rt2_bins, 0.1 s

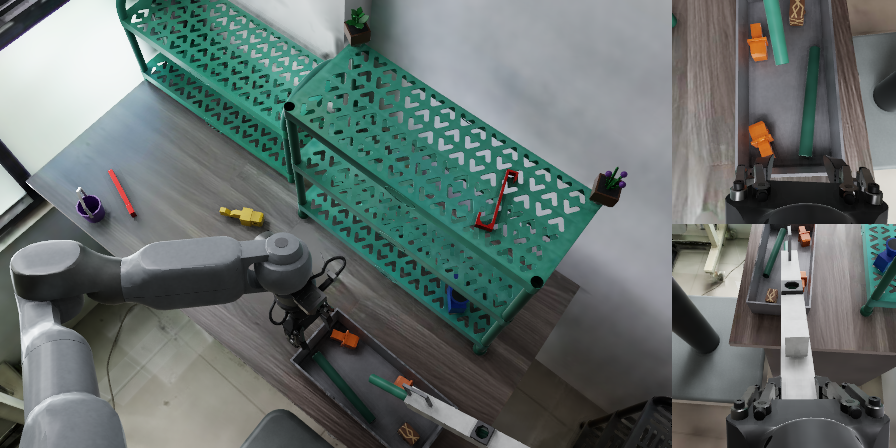R 433 -310 226, -4 48 -87, 100 9 0, 34. L 390 190 114, -1 -28 -96, -99 10 -2, 58. Camera 155 -40 1320, 34 27 -90, 62 -79 0

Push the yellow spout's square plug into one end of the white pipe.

0 128 128 129 126 128 127 255 132 137 127 127 127 131 86
